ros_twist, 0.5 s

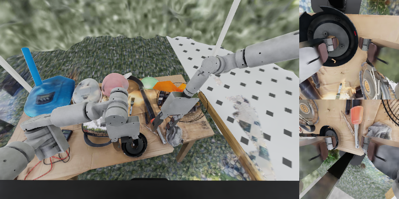R 432 -70 819, -11 36 -93, 25 -89 -37, 101. L 354 144 720, -7 6 -100, -15 99 7, 83. Base. Head 0 50. Camera 62 -2 1522, 64 0 -76, 0 -100 0

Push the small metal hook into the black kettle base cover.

right_twist: {linear: {x: -0.007, y: 0.009, z: 0.000}, angular: {x: 0.01, y: 0.07, z: -0.14}}
right_gripper: {position: 0.101}
left_twist: {linear: {x: 0.000, y: 0.000, z: 0.000}, angular: {x: 0.00, y: 0.00, z: 0.00}}
left_gripper: {position: 0.082}
cmd_vel: {linear: {x: 0.000, y: 0.000}, angular: {z: 0.000}}
head: {pan: 0.00, tilt: 0.00}
